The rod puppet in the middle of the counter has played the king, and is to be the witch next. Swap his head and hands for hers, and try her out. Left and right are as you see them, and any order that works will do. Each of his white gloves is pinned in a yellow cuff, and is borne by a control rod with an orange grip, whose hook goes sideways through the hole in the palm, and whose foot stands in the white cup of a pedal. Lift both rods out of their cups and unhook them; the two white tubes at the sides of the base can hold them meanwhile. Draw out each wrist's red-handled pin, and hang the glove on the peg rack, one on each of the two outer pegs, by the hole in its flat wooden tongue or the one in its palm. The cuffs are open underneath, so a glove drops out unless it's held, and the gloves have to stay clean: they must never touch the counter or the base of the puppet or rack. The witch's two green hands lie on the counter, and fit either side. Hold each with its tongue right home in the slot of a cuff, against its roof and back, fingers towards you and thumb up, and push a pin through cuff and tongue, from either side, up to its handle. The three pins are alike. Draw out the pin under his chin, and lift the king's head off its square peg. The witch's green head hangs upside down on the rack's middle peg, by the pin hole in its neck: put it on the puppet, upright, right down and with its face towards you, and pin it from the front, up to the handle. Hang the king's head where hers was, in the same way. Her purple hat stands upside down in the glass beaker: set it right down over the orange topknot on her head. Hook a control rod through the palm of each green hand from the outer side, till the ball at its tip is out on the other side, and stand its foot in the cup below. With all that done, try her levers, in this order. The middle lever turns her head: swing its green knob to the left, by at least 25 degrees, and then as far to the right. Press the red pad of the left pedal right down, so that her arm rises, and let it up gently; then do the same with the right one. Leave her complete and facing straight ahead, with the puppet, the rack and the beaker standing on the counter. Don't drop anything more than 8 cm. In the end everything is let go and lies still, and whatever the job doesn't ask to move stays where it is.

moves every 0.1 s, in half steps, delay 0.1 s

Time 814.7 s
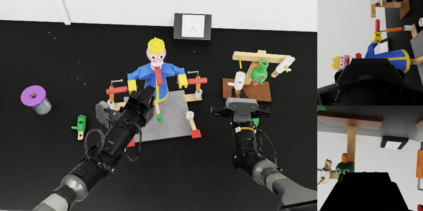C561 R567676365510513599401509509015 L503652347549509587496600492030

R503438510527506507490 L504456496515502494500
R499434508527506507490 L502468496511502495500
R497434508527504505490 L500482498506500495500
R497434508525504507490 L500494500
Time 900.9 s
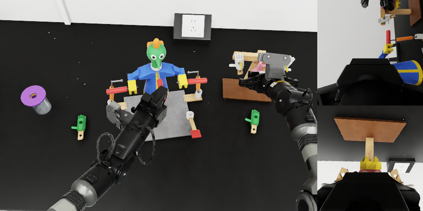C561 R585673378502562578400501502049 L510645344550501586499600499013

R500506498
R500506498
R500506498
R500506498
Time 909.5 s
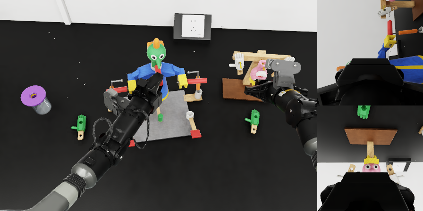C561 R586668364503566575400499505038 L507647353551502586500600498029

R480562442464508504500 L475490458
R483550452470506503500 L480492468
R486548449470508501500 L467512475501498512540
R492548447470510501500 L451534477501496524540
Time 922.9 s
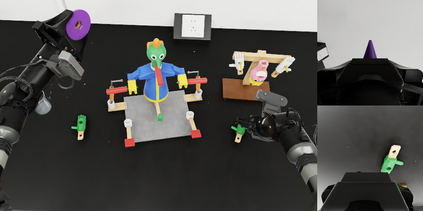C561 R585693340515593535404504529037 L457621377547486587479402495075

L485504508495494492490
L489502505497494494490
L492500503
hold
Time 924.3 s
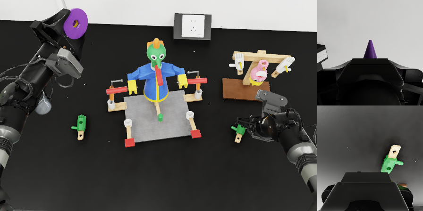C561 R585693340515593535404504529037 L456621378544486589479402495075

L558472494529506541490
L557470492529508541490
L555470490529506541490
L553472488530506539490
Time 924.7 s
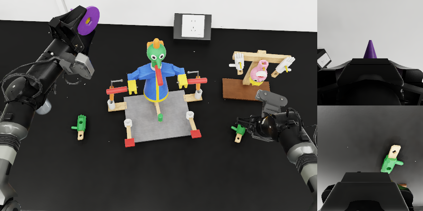C561 R585693340515593535404504529037 L465618378551484585500402482075

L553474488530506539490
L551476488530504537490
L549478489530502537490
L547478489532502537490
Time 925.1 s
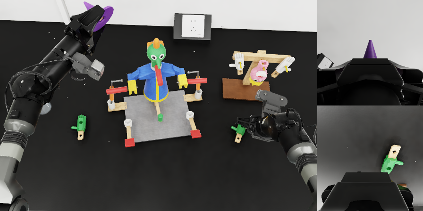C561 R585693340515593535404504529037 L474615376559483579520408466075

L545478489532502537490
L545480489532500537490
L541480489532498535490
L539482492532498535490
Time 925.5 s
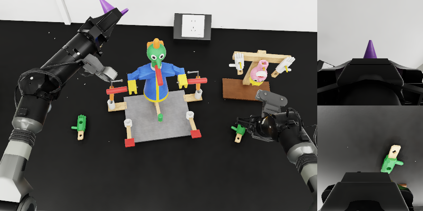C561 R585693340515593535404504529037 L482613374565483574536422449075

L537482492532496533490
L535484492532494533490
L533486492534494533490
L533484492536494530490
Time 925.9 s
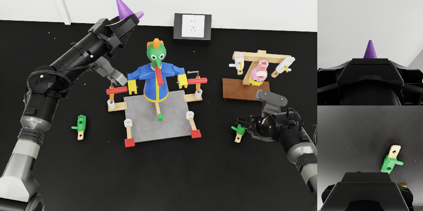C561 R585693340515593535404504529037 L491612371571484568549441436075

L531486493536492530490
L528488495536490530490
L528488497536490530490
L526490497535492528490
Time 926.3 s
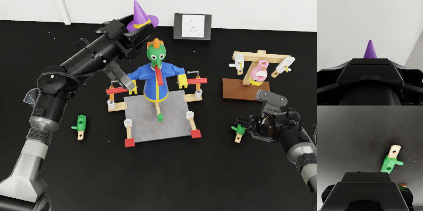C561 R585693340515593535404504529037 L499612368576485563556465425075

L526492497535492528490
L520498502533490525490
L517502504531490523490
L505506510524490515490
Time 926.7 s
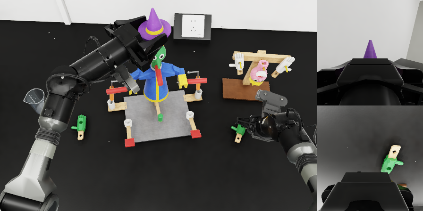C561 R585693340515593535404504529037 L506614365581488558557492418075

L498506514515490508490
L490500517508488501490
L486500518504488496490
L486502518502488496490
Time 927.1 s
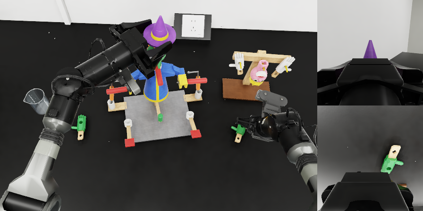C561 R585693340515593535404504529037 L508617365582490556556500417075

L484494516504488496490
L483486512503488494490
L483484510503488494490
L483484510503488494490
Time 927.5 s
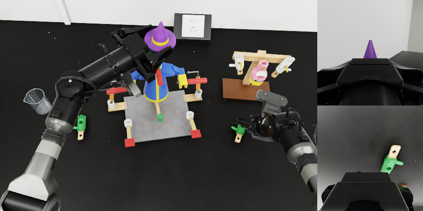C561 R585693340515593535404504529037 L508622365582490556556500417075

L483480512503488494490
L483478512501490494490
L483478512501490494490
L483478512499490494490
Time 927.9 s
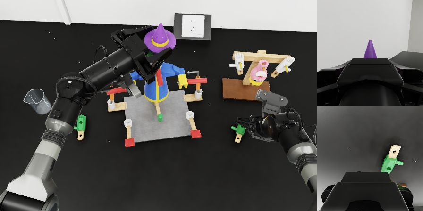C561 R585693340515593535404504529037 L508622365582489556556501417075

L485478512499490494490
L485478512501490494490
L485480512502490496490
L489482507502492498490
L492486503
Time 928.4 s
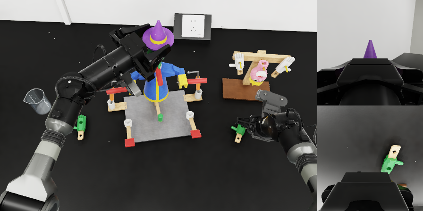C561 R585693340515593535404504529037 L507621366580488559559500419075

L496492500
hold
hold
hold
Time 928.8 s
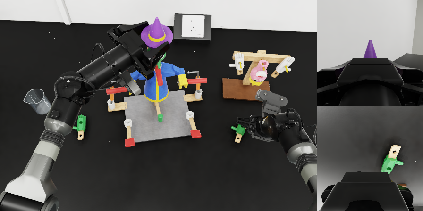C561 R585693340515593535404504529037 L506619367579488560560500420075

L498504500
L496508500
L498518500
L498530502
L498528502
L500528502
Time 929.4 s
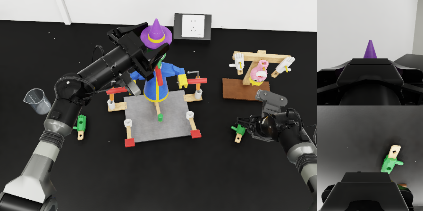C561 R585693340515593535404504529037 L506621367579487560561500421075

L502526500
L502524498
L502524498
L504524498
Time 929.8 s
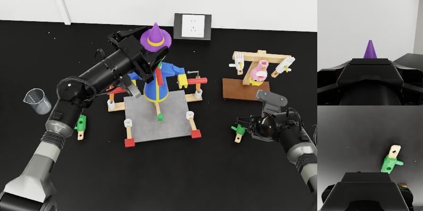C561 R585693340515593535404504529037 L506624367578487561562500421075

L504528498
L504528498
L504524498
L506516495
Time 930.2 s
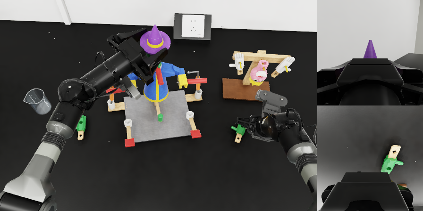C561 R585693340515593535404504529037 L505626367578487562562500422075

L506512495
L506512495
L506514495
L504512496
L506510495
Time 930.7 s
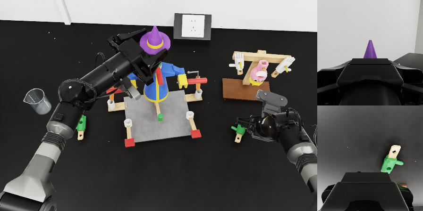C561 R585693340515593535404504529037 L505627368578488562562500422075

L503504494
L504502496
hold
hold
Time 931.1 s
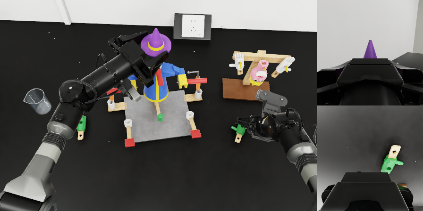C561 R585693340515593535404504529037 L506628367579488561561500421075

hold
L500500500500502500514
L500500500500502500511
L498500500500500500509
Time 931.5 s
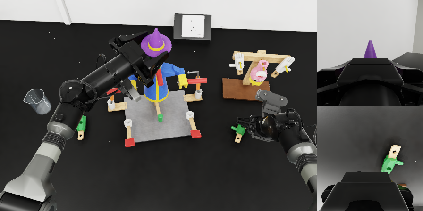C561 R585693340515593535404504529037 L506627367579488560561500420080

hold
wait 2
R474494485496506502500 L491498495
R449488471494510505500 L483494490
R436486465493514507500 L478490484
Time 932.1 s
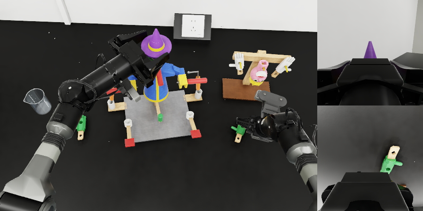C561 R584693339514593534405504530037 L505628366579488560561499420084

R455488473494510505500 L484486486
R467490475494510503500 L484482484
R473494475494510501500 L482484484
R473496473494512501500 L486488483
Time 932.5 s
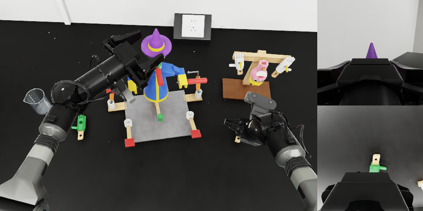C561 R575691335514594531406502534037 L502626365579488561561500421084

R475496475494510501500 L488488485
R482498480496508500500 L493490487
R493504487496506498500 L491492487
R499510492 L491492487
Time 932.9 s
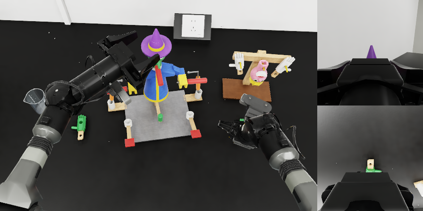C561 R570690332514595528408502539037 L500625363579488561561500421084

R501514494 L489492487
R501516494 L489492487
R502520496 L488492485
R502518498 L491494489
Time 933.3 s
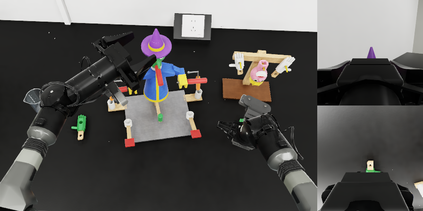C561 R570691332515595528409502540037 L497623361578488561561500421084

R502516500 L495496492
R502512500 L499498494
R502510500 L502502496
R502510500 L502502496
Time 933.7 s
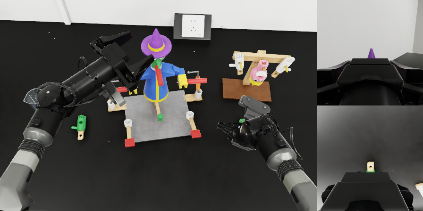C561 R570691332515595527409502541037 L497623360578488561561500421084

R502510500
R502508500
R502506498
hold
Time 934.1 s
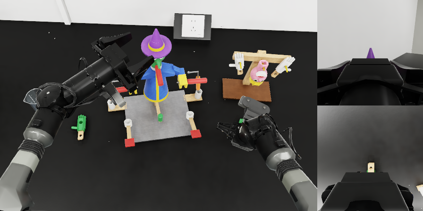C561 R570693332515595527409503541037 L497623360579488560561499421084

hold
hold
hold
R503514506
R505528511
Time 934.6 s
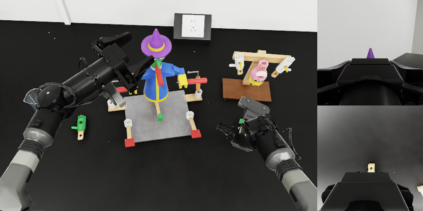C561 R570693332515595527409503540037 L497623360579488560561499421084

R505524510
R505526508
R507524507
R507524509
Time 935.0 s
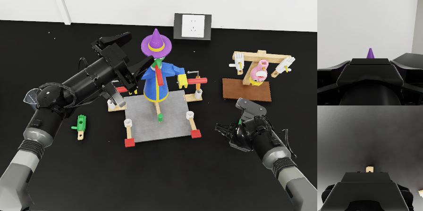C561 R570697333515595527408504540037 L497623360579488560561499421084

R509516507
R511512507
R511512507
R511514507
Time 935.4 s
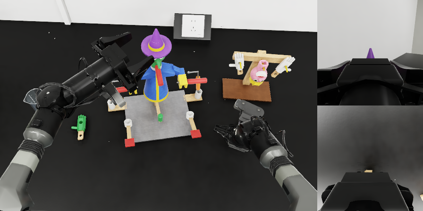C561 R570701334515595527408504539037 L497623360579488560561499421084

R511514507
R511514507
R511510505
R510504503
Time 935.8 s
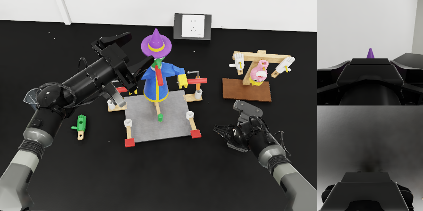C561 R570703335515595527408504539037 L497623360579488560561499421084

R510500501
R510498501
R510498501
R508498501
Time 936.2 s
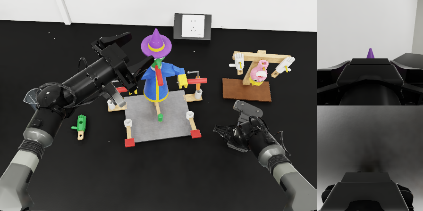C561 R571704335515595527408504539037 L497623360579488560561499421084

R504498500
hold
hold
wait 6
R500498500500502500464
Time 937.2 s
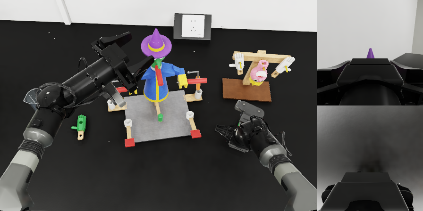C561 R571704335516595526408504540037 L497623360579488560561499421084

R500498500500502500464
R500498500500502500479
R500498500500500500485
R500498500500500500485
